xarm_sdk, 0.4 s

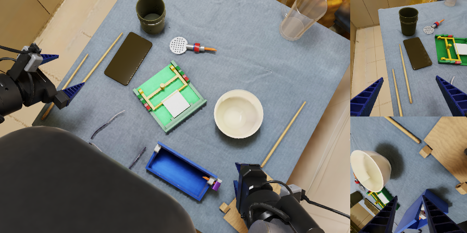R 239 -196 111, 36 26 -90, -78 -44 -44, 49. L 239 313 131, 78 -22 -59, -25 -97 3, 103. Camera 167 -56 904, 14 9 -99, 52 -85 0
right.set_servo_cartesian([239.2, -196.4, 110.9, -154.0, 2.5, -59.3])
right.set_gripper_position(399)
left.set_servo_cartesian([239.4, 312.6, 130.6, 176.9, -53.9, -12.2])
left.set_gripper_position(850)

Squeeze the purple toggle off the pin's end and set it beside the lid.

right.set_servo_cartesian([208.4, -189.9, 112.0, -161.1, 13.2, -72.0])
right.set_gripper_position(391)
